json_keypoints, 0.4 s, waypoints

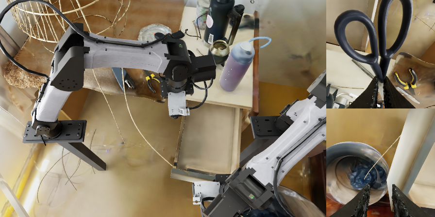R -221 -157 12, 2 4 -100, 100 -1 2, 33. L 108 -28 76, 23 -1 -97, -7 100 -2, 10. Camera -280 5 748, 44 1 -90, -1 -100 -2
{"right": {"points": [-223.8, -161.8, 131.6, -247.5, -156.9, 11.2, -194.9, -157.4, 12.3]}, "left": {"points": [80.4, -27.7, 193.3, 107.0, -13.7, 76.1, 109.1, -43.1, 76.8]}}

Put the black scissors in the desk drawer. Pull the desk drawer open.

{"right": {"points": [-223.1, -167.6, 146.0, -249.3, -162.4, 26.0, -195.4, -164.2, 26.2]}, "left": {"points": [28.9, -65.7, 151.9, 59.2, -50.2, 36.4, 60.5, -70.2, 35.8]}}
